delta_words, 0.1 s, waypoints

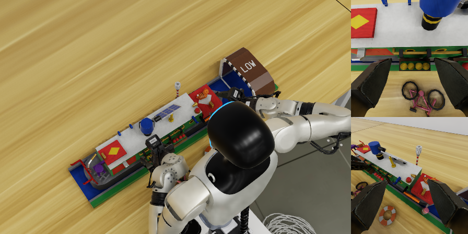R 121 1373 770, -85 42 31, 34 -1 94, 63. L -70 1448 648, -40 72 56, 82 1 58, 62. Camera 1554, 0 88 47, 100 0 0

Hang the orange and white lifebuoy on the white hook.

R right 0 tipaway 0 close 1 L right 10 up 25 near 11 tipnear 2 cw 11 tipright 2 open 11
